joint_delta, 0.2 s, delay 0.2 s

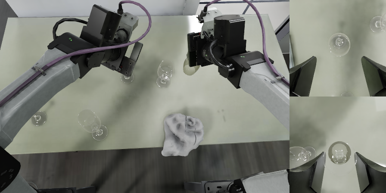R joints 13 95 68 -13 0 0, 440 -208 138, 75 17 -65, 22 -98 0, 55. L joints -33 110 95 -36 0 0, 412 48 151, 54 -34 -77, -53 -85 0, 86. Camera 58 -5 718, 37 -3 -93, -4 -100 2

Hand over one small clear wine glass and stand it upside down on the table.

R499504490509501499459 L499514475541500497501
